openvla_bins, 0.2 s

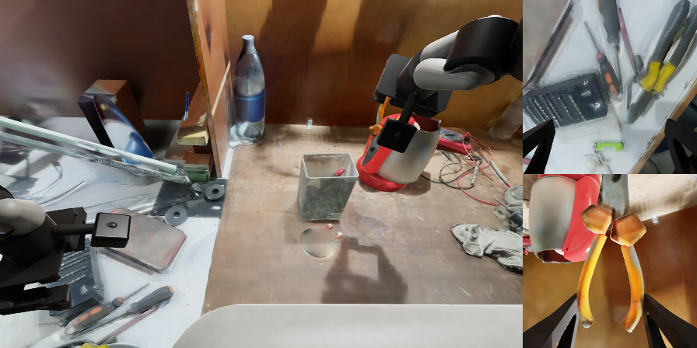R 252 -133 480, 17 7 98, -91 -37 18, 51. L -289 151 389, -5 70 71, 26 70 -67, 89. Base. Camera 566, 0 -70 -72

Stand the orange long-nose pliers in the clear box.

118 125 128 134 127 118 27 128 128 128 128 128 128 255 128 128 128
